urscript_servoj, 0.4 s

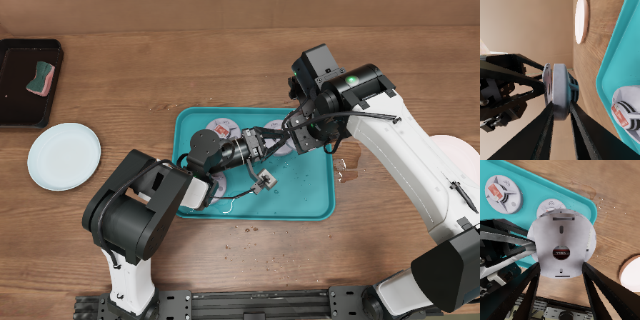R joints 24 101 90 -71 2 5, 331 -112 172, 14 2 -99, 32 -95 3, 60. L joints -28 119 40 77 45 99, 345 -61 141, 31 -95 -1, 12 5 -99, 23. Camera 63 35 809, 33 0 -94, -3 -100 -1
servoj([0.4129, 1.7615, 1.5685, -1.2479, 0.0359, 0.0875]) # right
rq_move(91) # right
servoj([-0.4814, 2.0698, 0.7046, 1.3364, 0.7800, 1.7248]) # left
rq_move(193) # left

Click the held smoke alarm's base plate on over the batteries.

servoj([0.4103, 1.7702, 1.5586, -1.2357, 0.0297, 0.0872]) # right
rq_move(204) # right
servoj([-0.4827, 2.0679, 0.7030, 1.3347, 0.7748, 1.7248]) # left
rq_move(255) # left
